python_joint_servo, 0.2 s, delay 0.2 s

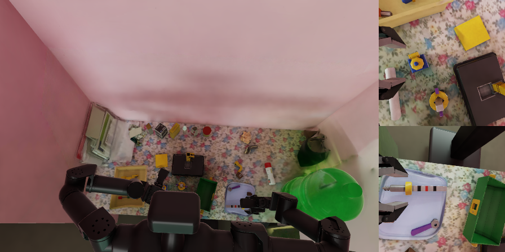R joints -18 -95 76 -118 -8 4 29, 175 -367 79, -1 33 -94, 100 6 1, 47. L joints -60 52 -114 -129 115 13 67, 220 123 86, 18 -5 -98, -32 -95 -1, 55. Camera 65 -43 1399, 40 2 -92, 6 -100 1
right.servo_j([-0.308, -1.661, 1.320, -2.052, -0.143, 0.072, 0.498])
right.gripper.move(0.047)
left.servo_j([-1.052, 0.902, -1.985, -2.253, 1.999, 0.223, 1.169])
left.gripper.move(0.055)

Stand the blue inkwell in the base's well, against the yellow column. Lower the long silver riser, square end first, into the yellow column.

right.servo_j([-0.306, -1.663, 1.322, -2.047, -0.138, 0.071, 0.502])
right.gripper.move(0.048)
left.servo_j([-0.922, 0.882, -1.945, -2.273, 2.019, -0.053, 1.285])
left.gripper.move(0.056)
